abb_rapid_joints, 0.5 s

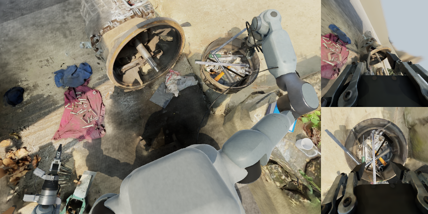R joints -28 25 1 63 157 2 87, 427 -629 305, -1 -4 -100, -96 27 0, 74. L joints 127 -42 -61 -93 -101 17 57, 307 433 401, 87 -49 -6, -17 -42 89, 46. Camera 133 -4 1343, 18 -7 -98, -38 -92 0
T_ROB_R: MoveAbsJ [-27.9,24.5,0.8,62.7,156.8,1.8,86.6], vmax, fine, tool0;
T_ROB_R: g_MoveTo 73.8;
T_ROB_L: MoveAbsJ [127.4,-41.6,-61.3,-93.2,-100.8,17.4,56.7], vmax, fine, tool0;
T_ROB_L: g_MoveTo 45.7;

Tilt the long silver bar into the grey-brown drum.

T_ROB_R: MoveAbsJ [-28.1,24.2,1.0,62.8,157.0,1.6,86.5], vmax, fine, tool0;
T_ROB_R: g_MoveTo 75.3;
T_ROB_L: g_MoveTo 46.1;
